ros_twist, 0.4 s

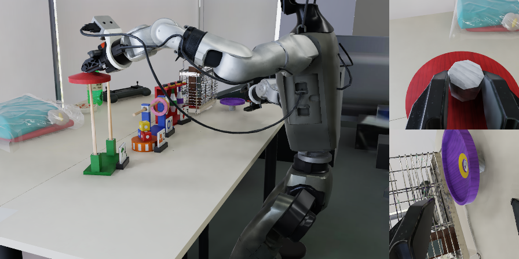R 243 -363 53, 65 -65 -40, -28 29 -92, 57. L 418 305 250, 90 -23 -37, -25 -97 0, 23. Camera -159 1178 400, 34 -90 -27, -93 -35 0

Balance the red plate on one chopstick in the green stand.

right_twist: {linear: {x: 0.000, y: 0.000, z: 0.000}, angular: {x: 0.00, y: 0.00, z: 0.00}}
right_gripper: {position: 0.058}
left_twist: {linear: {x: 0.000, y: -0.001, z: -0.002}, angular: {x: 0.00, y: 0.00, z: 0.00}}
left_gripper: {position: 0.012}
